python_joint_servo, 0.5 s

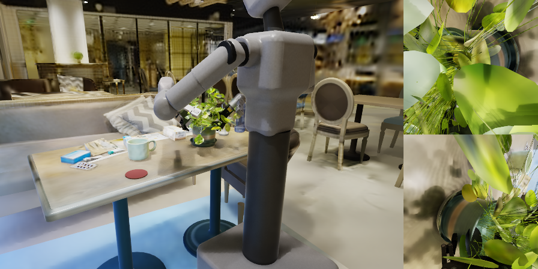R joints 31 50 -59 -111 -40 -12 36, 380 -41 113, 33 65 -68, 30 61 73, 70. L joints -40 35 44 -83 41 -49 -51, 468 52 111, 15 -65 -74, -7 74 -66, 69. Camera -632 870 433, 75 -61 -27, -63 -77 0
right.servo_j([0.548, 0.873, -1.034, -1.939, -0.696, -0.209, 0.635])
right.gripper.move(0.070)
left.servo_j([-0.695, 0.613, 0.770, -1.451, 0.718, -0.864, -0.887])
left.gripper.move(0.069)

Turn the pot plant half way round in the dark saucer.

right.servo_j([0.556, 0.852, -1.035, -1.918, -0.698, -0.215, 0.642])
left.servo_j([-0.683, 0.599, 0.775, -1.479, 0.719, -0.835, -0.896])
left.gripper.move(0.070)
